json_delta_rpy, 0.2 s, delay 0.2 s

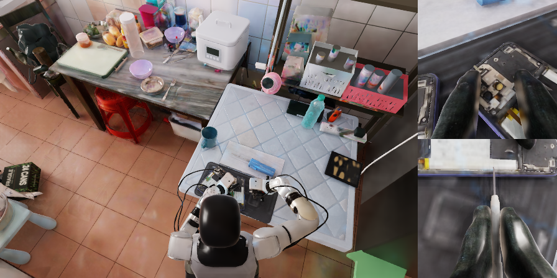R 280 -165 48, 18 52 -84, 98 -12 14, 7. L 338 -79 36, 55 -70 -46, -79 -61 0, 27. Camera -160 27 1158, 55 1 -83, -1 -100 -2

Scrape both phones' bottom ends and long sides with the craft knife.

{"right": {"position": {"x": 7.2, "y": -0.6, "z": -0.4}, "rotation": {"roll": -0.1, "pitch": 0.0, "yaw": -0.2}, "grip": 0.00}, "left": {"position": {"x": 0.8, "y": 0.6, "z": 0.0}}}
